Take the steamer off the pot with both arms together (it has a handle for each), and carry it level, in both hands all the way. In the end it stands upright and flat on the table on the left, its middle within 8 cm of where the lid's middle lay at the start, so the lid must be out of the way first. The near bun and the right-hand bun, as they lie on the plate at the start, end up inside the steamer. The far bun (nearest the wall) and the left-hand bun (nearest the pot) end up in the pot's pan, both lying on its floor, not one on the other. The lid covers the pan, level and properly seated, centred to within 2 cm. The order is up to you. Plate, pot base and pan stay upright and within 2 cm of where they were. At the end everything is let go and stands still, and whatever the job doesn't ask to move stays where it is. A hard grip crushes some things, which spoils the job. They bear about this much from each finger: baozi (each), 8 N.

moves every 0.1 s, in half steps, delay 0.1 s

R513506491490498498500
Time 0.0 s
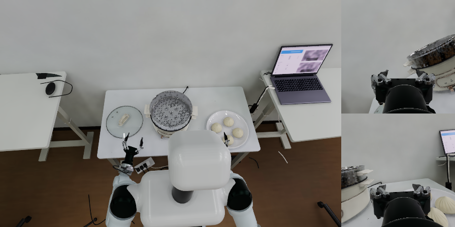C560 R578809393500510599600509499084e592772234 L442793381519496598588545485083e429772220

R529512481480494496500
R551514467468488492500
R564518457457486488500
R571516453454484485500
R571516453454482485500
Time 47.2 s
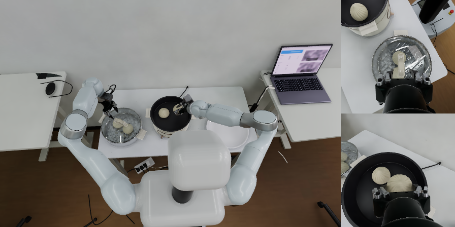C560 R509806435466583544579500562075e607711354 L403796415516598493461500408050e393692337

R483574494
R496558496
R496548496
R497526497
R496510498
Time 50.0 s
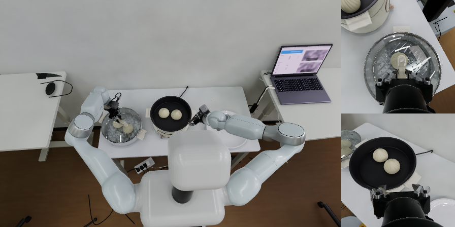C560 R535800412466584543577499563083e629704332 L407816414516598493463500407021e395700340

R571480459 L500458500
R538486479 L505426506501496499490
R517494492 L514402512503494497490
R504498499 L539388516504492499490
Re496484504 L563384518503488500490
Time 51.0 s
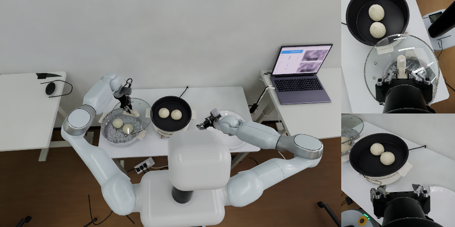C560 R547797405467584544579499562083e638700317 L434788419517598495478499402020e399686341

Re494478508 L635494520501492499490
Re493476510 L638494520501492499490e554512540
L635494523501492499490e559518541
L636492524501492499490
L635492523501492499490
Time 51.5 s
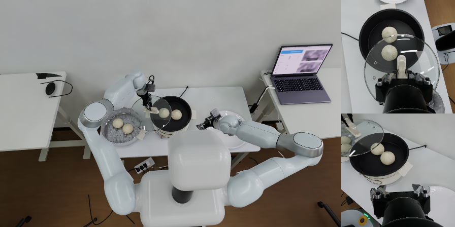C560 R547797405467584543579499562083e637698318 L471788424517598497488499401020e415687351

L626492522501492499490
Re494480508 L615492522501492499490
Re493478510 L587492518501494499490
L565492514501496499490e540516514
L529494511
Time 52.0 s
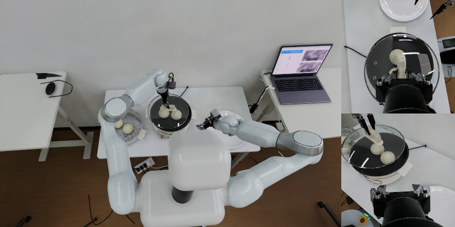C560 R547797405467584543579499562083e636695319 L496788428517598498494499400020e431690358

L513492505
L503492503
L503492503
L503492503
L503492503
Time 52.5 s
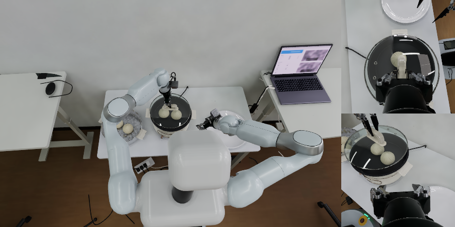C560 R547797405467584543579499562083e636695319 L498788428518598498494499400020e433691359

L501494501
L501496501
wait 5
L503520500
L504538499
L504546496
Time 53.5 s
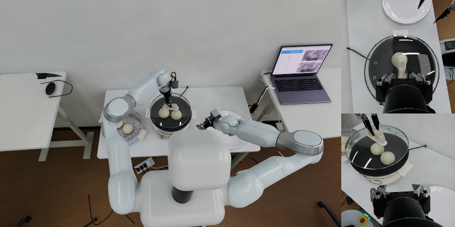C560 R547797405467584543579499562083e636695319 L498790429518598499495500400020e433693359

L503542497
L500536500
L496532498
L497520497499500501530
L499510499500500500530
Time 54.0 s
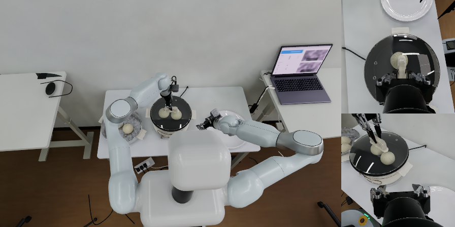C560 R547797405467584543579499562083e636695319 L499797429518598499494500400024e434697360

L499506499500500500525
L499508496499500501508
L499508496
L499508496
L496508496
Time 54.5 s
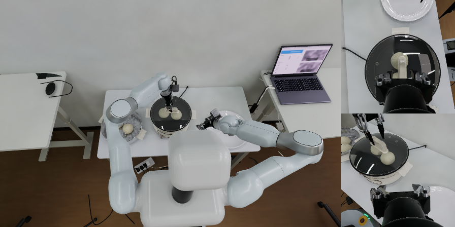C560 R547797405467584543579499562083e636695319 L499796429518598499494500400049e434697360

L497506497
L494484497
L492464500
L480438505
L473424506
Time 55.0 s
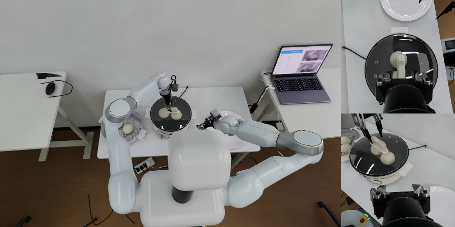C560 R547797405467584543579499562083e636695319 L497791428517598498494499400049e432693359

L459420505
L450422505
L456440505
L467456506
L483478502
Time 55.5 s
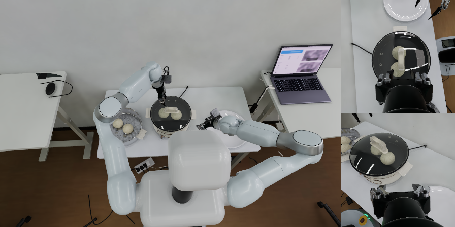C560 R547797405467584543579499562083e636695319 L487776429518598498495499400049e427685356

L493492501
hold
hold
hold
hold
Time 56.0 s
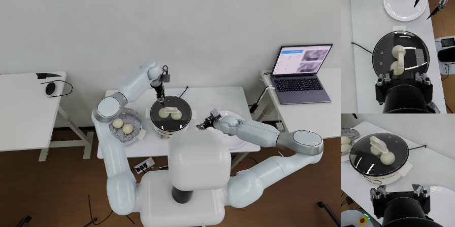C560 R547797405467584543579499562083e636695319 L486774429518598498495499400049e426684355

hold
hold
hold
hold
hold
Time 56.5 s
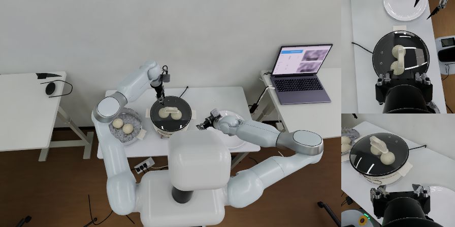C560 R547797405467584543579499562083e636695319 L486774429518598499495500400049e426684355

hold
hold
hold
hold
hold
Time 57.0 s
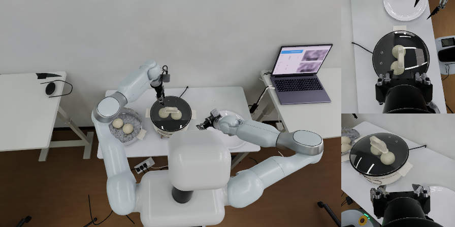C560 R547797405467584543579499562083e636695319 L486774429518598499495500400049e426684355

done
